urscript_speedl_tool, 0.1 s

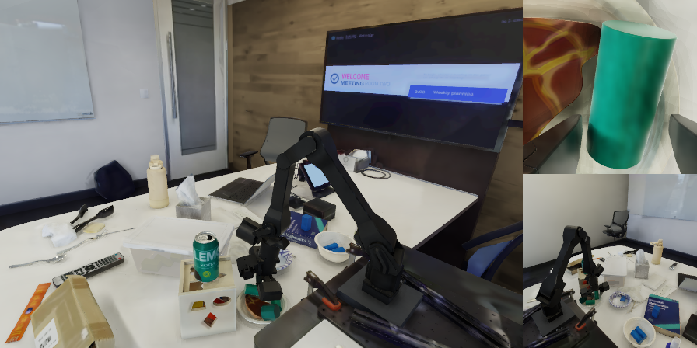R 19 607 687, -14 98 12, -21 -15 96, 42. Camera 636, 1 33 94, 100 -4 0

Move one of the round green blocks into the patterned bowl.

speedl(in_tool([-0.006, -0.004, 0.004, 0.02, 0.03, 0.01]), a=5)
rq_move(133)
